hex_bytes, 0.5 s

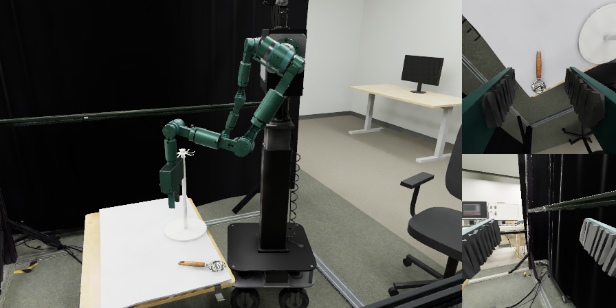R -328 623 2164, -98 -22 -1, -1 0 100, 80. L -229 656 1236, 0 100 0, 18 0 98, 49. Base. Camera 957, 0 34 94, 100 0 0

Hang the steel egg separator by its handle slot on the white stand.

6D87EF7A27F684381E0007A5801929807803812655800800800
